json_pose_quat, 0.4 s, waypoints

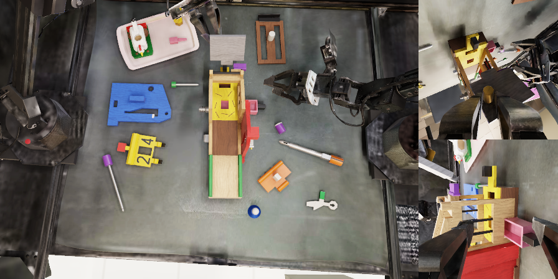R 127 -116 78, 27 87 -42, 5 -45 -89, 62. L 212 39 145, -76 -46 -45, 26 -86 44, 15. Camera -225 26 863, 25 2 -97, 5 -100 0
{"right": {"position": [0.127, -0.116, 0.078], "rotation": [0.523, -0.841, 0.054, -0.130], "gripper": 0.062}, "left": {"position": [0.212, 0.039, 0.145], "rotation": [0.267, 0.852, 0.011, -0.450], "gripper": 0.015}}

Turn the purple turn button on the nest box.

{"right": {"position": [0.126, -0.116, 0.078]}, "left": {"position": [0.210, 0.029, 0.109], "rotation": [0.271, 0.850, 0.006, -0.452], "gripper": 0.000}}
